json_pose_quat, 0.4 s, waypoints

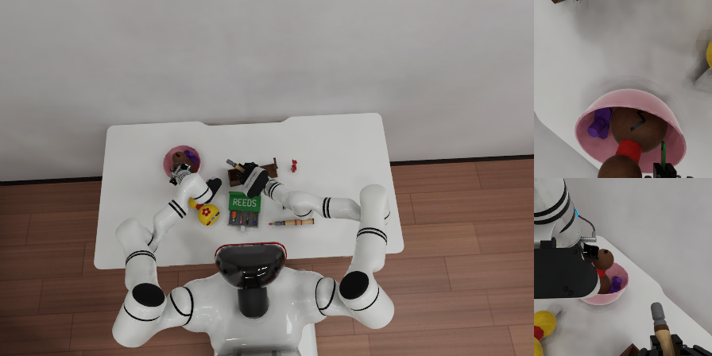R 437 43 166, 60 57 -56, 78 -57 26, 16. L 462 292 111, 48 42 -77, -79 58 -18, 5. Camera 42 -31 1300, 30 -2 -95, -6 -100 0
{"right": {"position": [0.437, 0.043, 0.166], "rotation": [0.103, -0.759, -0.452, -0.456], "gripper": 0.016}, "left": {"position": [0.462, 0.292, 0.111], "rotation": [0.334, -0.453, 0.824, 0.072], "gripper": 0.005}}

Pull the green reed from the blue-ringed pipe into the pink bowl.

{"right": {"gripper": 0.000}, "left": {"position": [0.462, 0.291, 0.104], "rotation": [0.333, -0.451, 0.825, 0.073], "gripper": 0.000}}
